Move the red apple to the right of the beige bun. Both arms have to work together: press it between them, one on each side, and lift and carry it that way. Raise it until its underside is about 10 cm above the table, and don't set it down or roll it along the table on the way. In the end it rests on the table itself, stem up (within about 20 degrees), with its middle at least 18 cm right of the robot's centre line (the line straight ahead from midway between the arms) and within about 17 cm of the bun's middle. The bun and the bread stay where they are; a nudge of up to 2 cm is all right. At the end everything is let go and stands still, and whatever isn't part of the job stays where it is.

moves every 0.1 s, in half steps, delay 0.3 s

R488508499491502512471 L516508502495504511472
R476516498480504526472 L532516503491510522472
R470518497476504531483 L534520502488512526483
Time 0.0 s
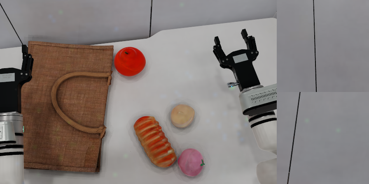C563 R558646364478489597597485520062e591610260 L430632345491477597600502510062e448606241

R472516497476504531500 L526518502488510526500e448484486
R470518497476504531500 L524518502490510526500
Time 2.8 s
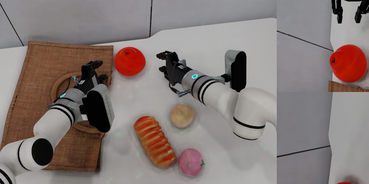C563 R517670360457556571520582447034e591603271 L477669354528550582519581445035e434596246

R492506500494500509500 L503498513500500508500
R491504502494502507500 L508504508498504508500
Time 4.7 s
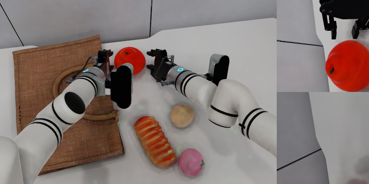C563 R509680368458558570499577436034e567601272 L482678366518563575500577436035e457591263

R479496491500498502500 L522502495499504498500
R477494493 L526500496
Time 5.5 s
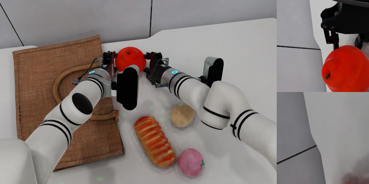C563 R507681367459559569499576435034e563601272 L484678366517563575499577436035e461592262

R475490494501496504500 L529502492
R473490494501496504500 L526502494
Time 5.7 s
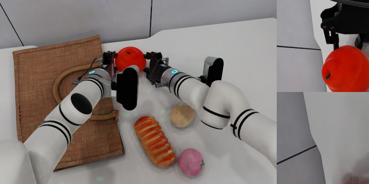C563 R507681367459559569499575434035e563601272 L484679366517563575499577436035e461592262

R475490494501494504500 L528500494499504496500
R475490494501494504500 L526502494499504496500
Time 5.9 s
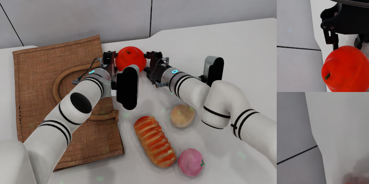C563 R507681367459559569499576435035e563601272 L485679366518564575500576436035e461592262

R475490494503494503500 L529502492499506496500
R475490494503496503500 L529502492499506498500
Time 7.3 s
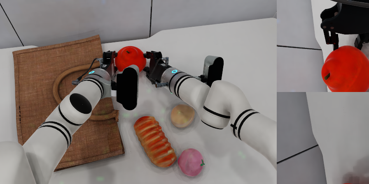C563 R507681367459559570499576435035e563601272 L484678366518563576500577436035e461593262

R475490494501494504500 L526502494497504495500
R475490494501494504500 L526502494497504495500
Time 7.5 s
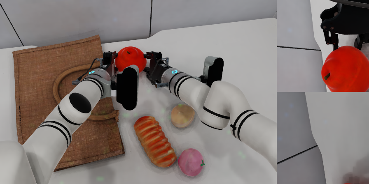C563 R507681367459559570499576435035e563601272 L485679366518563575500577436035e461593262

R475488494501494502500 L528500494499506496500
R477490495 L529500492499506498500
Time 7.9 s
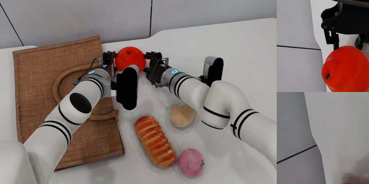C563 R506681367459559569499576434035e563601272 L484679366517563575500577436035e461593262

R475492492501496506500 L526502494
R473492492501496504500 L525504491
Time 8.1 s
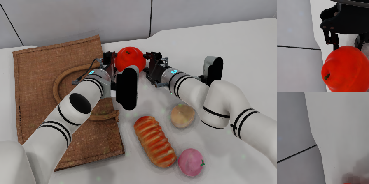C563 R506681367459559569500576435035e563601272 L484679366518563575500577436035e461593262

R473490494501494504500 L527502492497504497500
R475490494501496504500 L527502492497506497500
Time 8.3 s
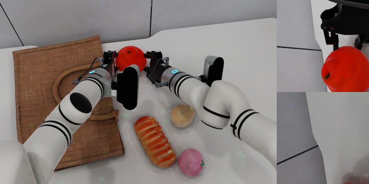C563 R507681367459559570499576435035e563601272 L485678366518563576500577436035e461593262

R475488494501494504500 L526500494499506498500
R475488494501496504500 L526500494499504496500
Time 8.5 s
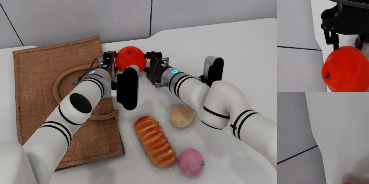C563 R507681367459559569499576435035e563601272 L485679366517563576500577436035e461593262

R476488496503494503500 L528500494499504496500
R477490495503494503500 L528502494499504496500
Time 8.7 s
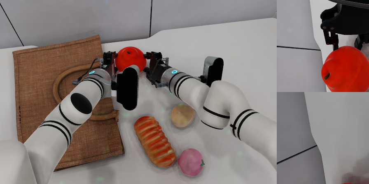C563 R506681367459559569499576435035e563601272 L485679366517563575500577436035e461593262

R475492492 L527504492499506498500
R473492492 L527504490497506497500
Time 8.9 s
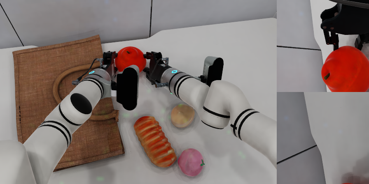C563 R506681367459559569499576435035e564601272 L485678366517563576500577436035e461593262

R475492492 L527504492497504495500
R475490494501496504500 L526502494499504496500
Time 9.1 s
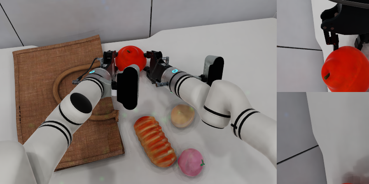C563 R507681367459559569499576435035e563601272 L485678366518563576500577436035e461593262

R475490494501496504500 L526502494
R475490494501496504500 L527502492497504497500
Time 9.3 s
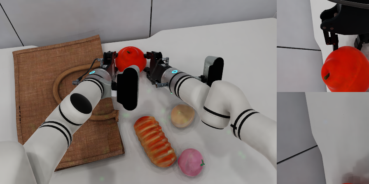C563 R507681367459559569499576435035e563601272 L485679366518563575500577436035e461593262

R475490494501496504500 L527502492497504497500
R475490494501496504500 L526500494499506498500
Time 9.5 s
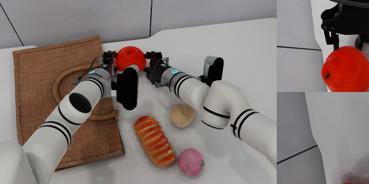C563 R506681367459559569499576435035e563601272 L485678366518563576500577436035e461593262

R475490494501496504500 L526500494499506498500
R475490494501496504500 L526502494499504496500
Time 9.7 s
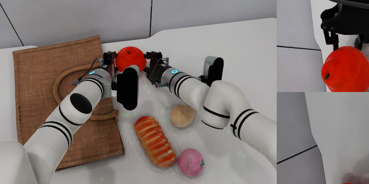C563 R507681367459559569499576435035e563601272 L485679366517563575500577436035e461593262

R475490494501496504500 L526502494499504496500
R475490494501494502500 L527504492497504495500
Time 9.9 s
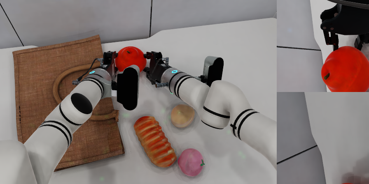C563 R507681367459559569499576435035e563601272 L485679366517563575499577436035e461593262

R477490493501494502500 L527504490497504497500
R479490495503496503500 L529502492499506498500
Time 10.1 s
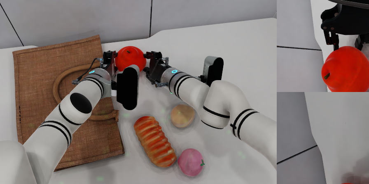C563 R506681367459559569499576435035e563600272 L484678366517563576499577436035e461593262

R478490497503496505500 L530498495499506496500
R475492492501496506500 L526502494497504495500
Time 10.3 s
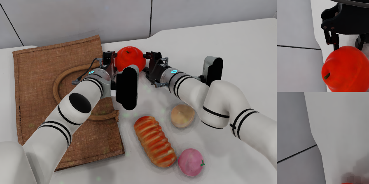C563 R506681367459559569499575434035e563600272 L484679366517563576500577436035e461593262

R473490492501496504500 L525502491497504497500
R475490494 L527502492499506498500
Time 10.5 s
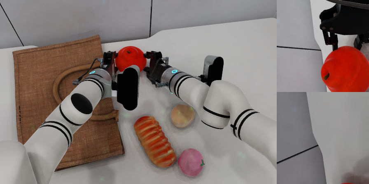C563 R507681367459559570500576435035e563601272 L485678366517563576500577436035e461593262

R477490495 L528500494499506498500
R475490494501494504500 L524502493
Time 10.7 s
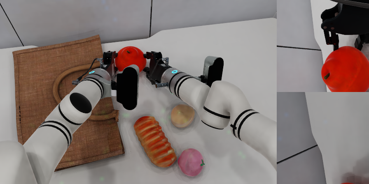C563 R506681367459559569499576435035e563601272 L485679366517563575500577436035e461593262

R475490494501494504500 L526502494
R477490495501494502500 L527502492499504496500
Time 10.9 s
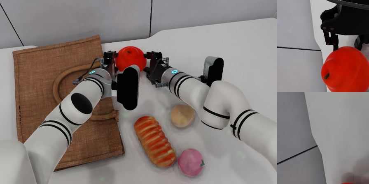C563 R507681367459559570499576435035e563601272 L485678366518563575499577436035e461593262

R477490495 L527502492
R477488495 L526502494499504496500
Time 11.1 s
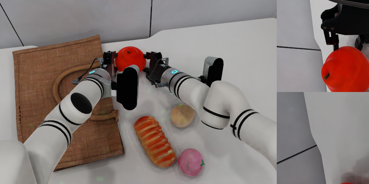C563 R506681367459559569499575434035e563601272 L485679366518563575499577436035e461593262

R476488496 L528500494499504498500
R477490495503496503500 L529502492497504497500
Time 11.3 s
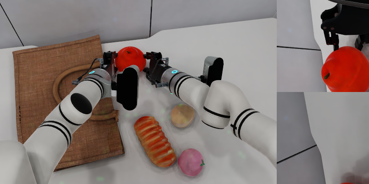C563 R506681367459559569499575434035e563600272 L485679366517563575499577436035e461593262

R477490495 L529502492497506497500
R475492492501496506500 L526502494499506498500
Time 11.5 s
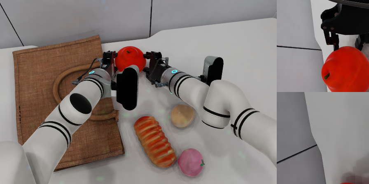C563 R506681367459559569499575434035e564600272 L484678366517563576500577436035e461593262

R475492492501496504500 L524502493499504496500
R475490494501496504500 L525502491497504495500
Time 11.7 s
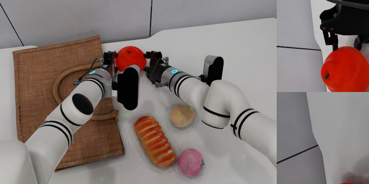C563 R507681367459559569500576435035e563601272 L485679366517563575500577436035e461593262

R475492494501496504500 L525504491497504497500
R475490494501494504500 L526502494
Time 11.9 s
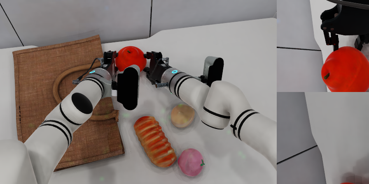C563 R507681367459559569499576435035e563601272 L485678366518563576499577436035e461592262

R475490494501496504500 L526502494
R477490495501494502500 L526502494499504496500
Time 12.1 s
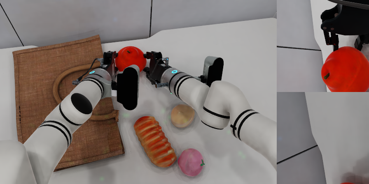C563 R507681367459559569499576435035e563601272 L485679366518563575500577436035e461593262

R477490495501496502500 L527502492499504496500
R477490495503494503500 L527502492499504496500
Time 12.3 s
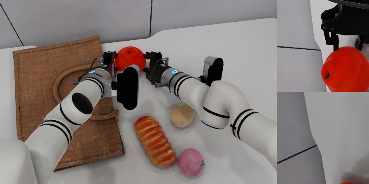C563 R506681367459559569499576435035e563600272 L485679366517564575499576436035e461592262

R477490493501496504500 L527502492499506498500
R475492492501496504500 L525504491499506498500
